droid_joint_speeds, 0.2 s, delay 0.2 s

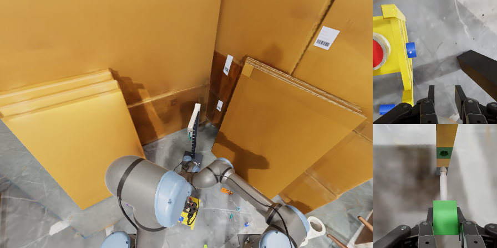R joints -53 -194 -41 -54 114 -131, 542 66 86, -47 14 -87, 29 96 0, 27. L joints -115 -112 -149 -20 95 87, 196 96 504, -14 16 -98, -90 39 19, 26. Camera -73 52 1576, 70 -1 -72, 0 -100 2

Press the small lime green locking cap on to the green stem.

[0.00, 0.00, -0.01, 0.01, -0.02, 0.02, 1.00, -1.04, -0.52, 0.21, 0.23, 0.51, -0.31, 0.69]
